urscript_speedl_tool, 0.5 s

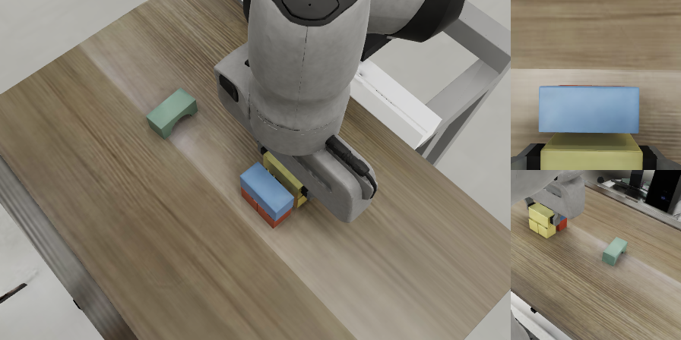R 36 507 254, 0 100 0, -66 0 75, 60. Camera 558, 0 90 44, 100 1 0

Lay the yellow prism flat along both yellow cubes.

speedl(in_tool([0.001, -0.003, 0.002, 0.00, 0.00, 0.00]), a=5)
rq_move(73)
